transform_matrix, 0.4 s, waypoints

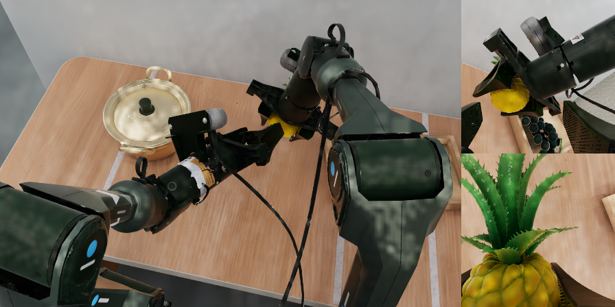R 373 -6 89, 16 24 -96, -20 -94 -27, 52. L 293 24 164, 83 -52 -18, -27 -68 69, 75. Camera -130 -28 736, 54 13 -83, 22 -97 0
right matrix: 0.966 -0.203 0.160 0.373 -0.238 -0.940 0.244 -0.006 0.101 -0.273 -0.957 0.089; gripper: 0.052
left matrix: 0.482 -0.270 0.833 0.293 0.522 -0.675 -0.521 0.024 0.704 0.686 -0.184 0.164; gripper: 0.075

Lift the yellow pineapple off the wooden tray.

right matrix: 0.976 -0.193 0.101 0.380 -0.190 -0.981 -0.036 -0.011 0.106 0.015 -0.994 0.019; gripper: 0.030
left matrix: 0.482 -0.270 0.833 0.294 0.523 -0.675 -0.521 0.024 0.703 0.687 -0.185 0.164
